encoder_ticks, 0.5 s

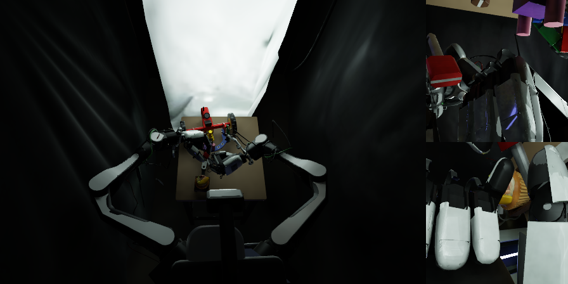R joints -26 -78 85 -92 85 -76, 383 38 134, 11 55 -83, 80 -54 -25, 19, tips 49 91 60, 51 47 65, 27 74 -2, 39 71 -18, 48 69 -36. L joints 19 -58 72 93 -32 -71, 396 62 147, -56 -77 -32, 83 -53 -18, 24, tips 33 -103 64, 36 -43 72, 25 -74 9, 40 -72 -4, 57 -69 -15. Camera -100 38 1163, 49 -1 -87, 1 -100 1
1757,1162,3016,1007,3013,1184,19,49,91,60,51,47,65,27,74,-2,39,71,-18,48,69,-36,2261,1391,2866,3110,1685,1245,24,33,-103,64,36,-43,72,25,-74,9,40,-72,-4,57,-69,-15

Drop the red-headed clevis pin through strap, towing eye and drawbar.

1787,1267,2847,979,2929,1173,27,49,92,60,51,47,65,27,74,-2,39,71,-18,48,69,-36,2261,1391,2866,3110,1685,1245,0,33,-103,64,36,-43,72,25,-74,9,40,-72,-4,57,-69,-15
